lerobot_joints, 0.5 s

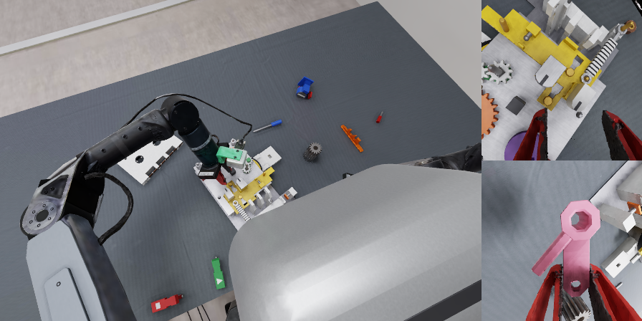R joints 6 98 -18 -52 -62 -65, 220 -253 109, 30 35 -89, 38 81 44, 16. L joints -34 164 -89 -21 82 54, 372 31 157, -44 -22 -87, -75 62 22, 37. Camera 169 76 773, 34 -15 -93, -40 -91 0
{"right_j1.pos": 6.4, "right_j2.pos": 98.2, "right_j3.pos": -18.2, "right_j4.pos": -52.4, "right_j5.pos": -61.7, "right_j6.pos": -65.3, "right_grip.pos": 16, "left_j1.pos": -34.2, "left_j2.pos": 163.8, "left_j3.pos": -89.2, "left_j4.pos": -21.2, "left_j5.pos": 82.1, "left_j6.pos": 53.8, "left_grip.pos": 38}

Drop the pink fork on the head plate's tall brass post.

{"right_j1.pos": 19.0, "right_j2.pos": 114.6, "right_j3.pos": -16.4, "right_j4.pos": -61.6, "right_j5.pos": -68.7, "right_j6.pos": -94.6, "right_grip.pos": 0, "left_j1.pos": -34.1, "left_j2.pos": 163.1, "left_j3.pos": -102.6, "left_j4.pos": -38.9, "left_j5.pos": 79.3, "left_j6.pos": 23.4, "left_grip.pos": 39}
